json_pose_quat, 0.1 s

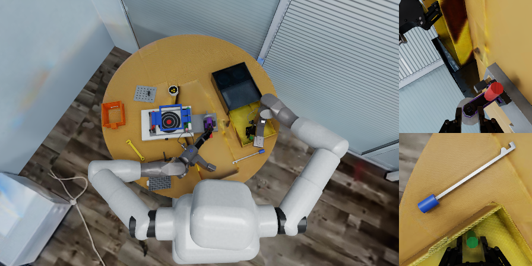R 404 -236 25, -23 8 -97, 24 97 2, 28. L 418 -5 97, 76 -56 -34, -2 51 -86, 24. Camera 38 52 1227, 31 -1 -95, -2 -100 0
{"right": {"position": [0.404, -0.236, 0.025], "rotation": [0.121, -0.119, -0.985, -0.026], "gripper": 0.028}, "left": {"position": [0.418, -0.005, 0.097], "rotation": [0.358, -0.213, 0.791, -0.448], "gripper": 0.024}}

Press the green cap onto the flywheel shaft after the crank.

{"right": {"position": [0.401, -0.235, 0.018], "rotation": [0.125, -0.123, -0.984, -0.026], "gripper": 0.019}, "left": {"position": [0.418, -0.005, 0.098]}}
